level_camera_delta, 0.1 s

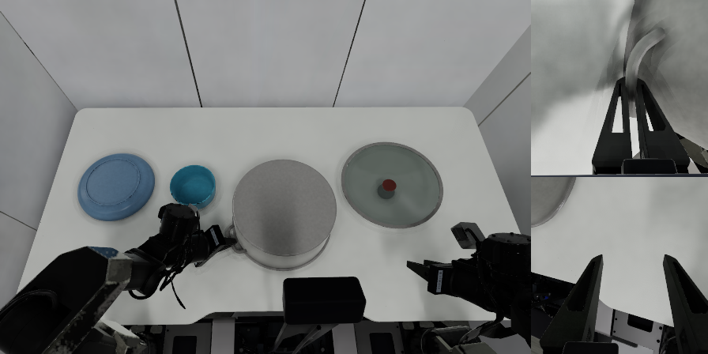R 317 646 145, -36 79 50, 93 35 13, 49. L -72 746 218, 68 66 32, 60 -75 28, 9. Camera 764, 1 88 47, 100 -1 0

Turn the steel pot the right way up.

R480510515482493509493 L498499488500517500491
